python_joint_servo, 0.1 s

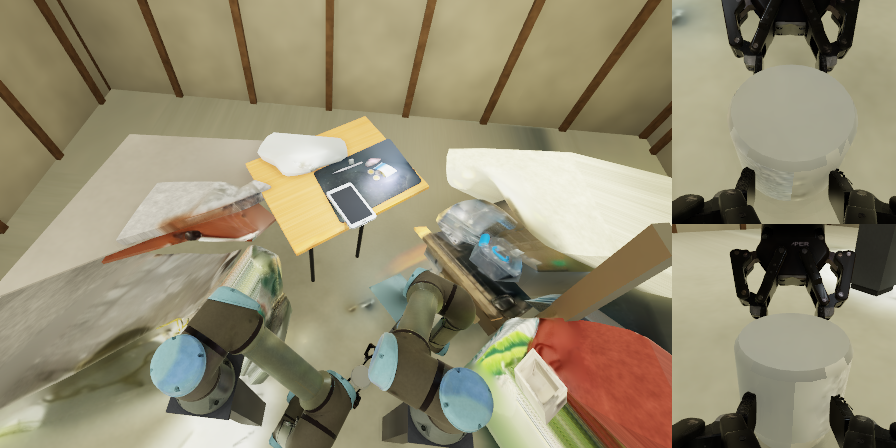R joints 67 35 55 -119 -76 8, 228 -183 73, -69 57 -46, 63 77 0, 55. L joints -24 44 63 -211 -50 111, 151 -119 76, 52 -43 -74, -64 -77 0, 55. Camera -139 -29 1760, 56 4 -83, 11 -99 3
right.servo_j([1.167, 0.617, 0.957, -2.076, -1.330, 0.147])
right.gripper.move(0.055)
left.servo_j([-0.417, 0.768, 1.106, -3.680, -0.867, 1.939])
left.gripper.move(0.055)

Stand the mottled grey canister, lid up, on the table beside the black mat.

right.servo_j([1.178, 0.552, 1.047, -2.073, -1.337, 0.173])
left.servo_j([-0.407, 0.720, 1.194, -3.762, -0.855, 1.943])
